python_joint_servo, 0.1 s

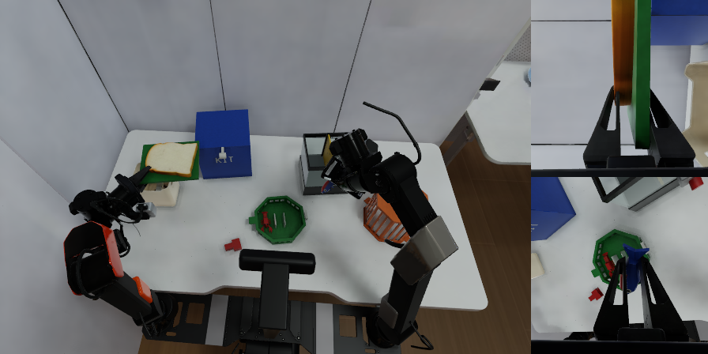R joints 36 107 -130 81 -8 59, 299 -146 257, 53 19 -83, -32 -86 -40, 13. L joints 31 90 -18 -76 -62 86, 327 355 205, 87 -50 0, 0 -1 -100, 18. Camera -150 5 933, 55 3 -84, 6 -100 0
right.servo_j([0.622, 1.859, -2.274, 1.406, -0.144, 1.032])
right.gripper.move(0.013)
left.servo_j([0.534, 1.576, -0.314, -1.321, -1.088, 1.509])
left.gripper.move(0.018)

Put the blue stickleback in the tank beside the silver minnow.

right.servo_j([0.532, 1.881, -2.294, 1.356, -0.130, 0.824])
right.gripper.move(0.000)
left.gripper.move(0.000)
